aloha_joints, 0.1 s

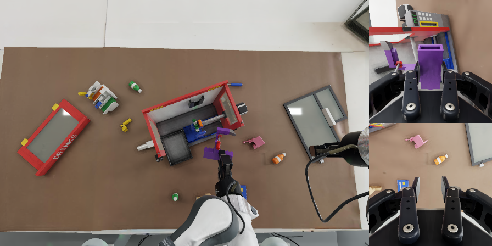R joints 35 -20 -25 -111 -9 93 9, 457 -361 339, -1 0 -100, 7 -100 0, 36. L joints -58 10 -7 -113 62 132 -12, 435 -121 185, 73 -1 -69, -69 -2 -73, 36. Camera 451 20 890, 14 -2 -99, 0 -100 2
[-1.009, 0.172, -0.119, -1.970, 1.074, 2.300, -0.211, 0.41, 0.616, -0.351, -0.438, -1.946, -0.159, 1.623, 0.166, 0.41]

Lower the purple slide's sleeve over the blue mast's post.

[-1.053, 0.162, -0.103, -1.944, 1.155, 2.140, -0.651, 0.00, 0.616, -0.351, -0.438, -1.946, -0.159, 1.623, 0.166, 0.41]
